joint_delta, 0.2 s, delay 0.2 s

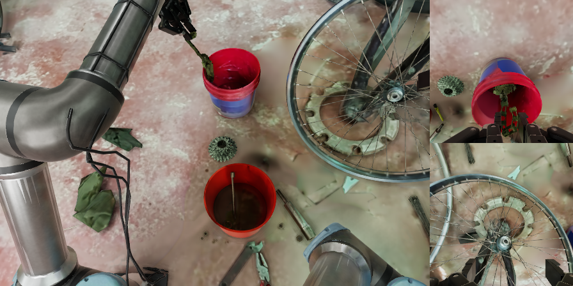R joints 44 -127 110 -95 -71 -40, 373 -377 432, 48 -2 -88, 3 100 -1, 88. L joints 77 -56 53 -87 -120 101, 712 153 309, -11 -49 -87, 92 -37 9, 25. Camera 5 15 882, 49 8 -87, 2 -100 -8

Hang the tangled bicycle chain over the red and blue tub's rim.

L515505507494500512475
